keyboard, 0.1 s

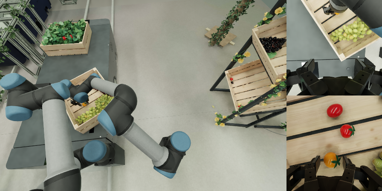R -527 984 475, 1 100 0, 92 -1 39, 48. L -538 708 307, 2 100 0, 100 -2 8, 85. Camera 1027, -2 87 48, 100 2 0

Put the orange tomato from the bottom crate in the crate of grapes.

R> d2 r17
